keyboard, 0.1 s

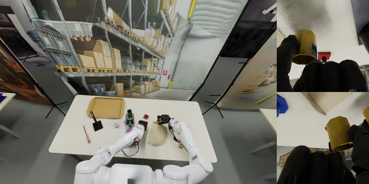R 244 1113 589, -73 68 -5, 6 -1 -100, 37, tips 8 -113 206, 12 -162 200, -3 -123 128, 10 -123 116, 29 -121 107. L 101 1188 557, 42 91 0, -6 3 100, 36, tips -8 121 222, -7 165 205, -14 122 126, 0 125 114, 14 123 106. Camera 1255, 2 75 66, 100 -3 0

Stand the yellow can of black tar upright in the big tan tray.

R> x5 L> d1 r3 w1 x5
